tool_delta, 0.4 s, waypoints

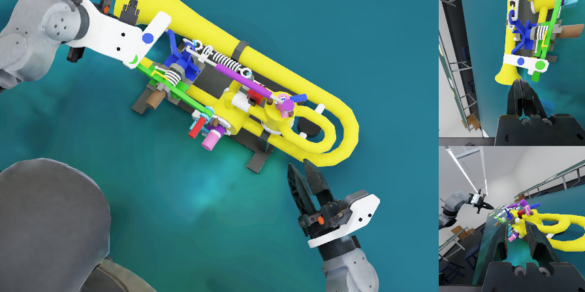R 114 764 259, -38 -15 91, 77 49 40, 26. L -147 730 470, 39 80 45, -35 58 -74, 0. Camera 949, 0 93 36, 100 0 0

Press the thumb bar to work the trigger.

R500500500500500500499 L491506478499502501500
